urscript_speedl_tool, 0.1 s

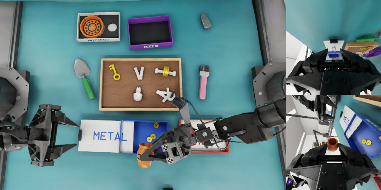R 6 549 -47, -92 25 -30, 19 96 19, 41. L -206 587 1, 50 87 -3, 4 1 100, 47. Camera 673, 0 98 20, 100 0 0

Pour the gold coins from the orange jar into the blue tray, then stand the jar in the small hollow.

speedl(in_tool([0.014, 0.004, -0.009, 0.00, -0.01, -0.67]), a=5) # right
rq_move(255) # right
speedl(in_tool([0.000, 0.000, 0.000, 0.00, 0.00, 0.00]), a=5) # left
rq_move(65) # left
